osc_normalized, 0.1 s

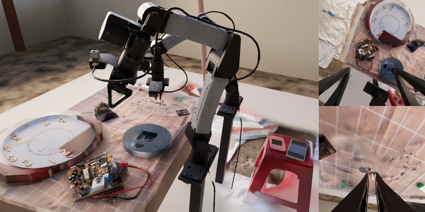R 313 -57 52, -2 0 -100, 94 35 -2, 18. L 222 394 296, 41 20 -89, 47 -88 2, 98. Camera -200 939 644, 39 -77 -50, -89 -45 -1

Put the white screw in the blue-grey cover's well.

[0.020, -0.043, -0.020, -0.003, 0.005, 0.013, 0.66, 0.000, 0.000, 0.000, 0.000, 0.000, 0.000, -1.00]
